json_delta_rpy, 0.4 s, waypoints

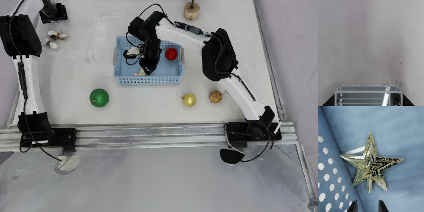R 277 8 57, -16 14 -98, 94 -29 -19, 24. L 606 454 19, 41 9 -91, 21 -98 0, 70. Camera -222 -19 876, 38 -1 -93, -3 -100 0

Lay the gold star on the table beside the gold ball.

{"right": {"position": {"x": -6.1, "y": -4.4, "z": -22.4}, "rotation": {"roll": -3.1, "pitch": 0.8, "yaw": -0.2}, "grip": 0.25}, "left": {"position": {"x": 0.6, "y": -0.3, "z": 0.2}, "rotation": {"roll": 0.1, "pitch": 0.2, "yaw": 0.0}, "grip": 0.68}}
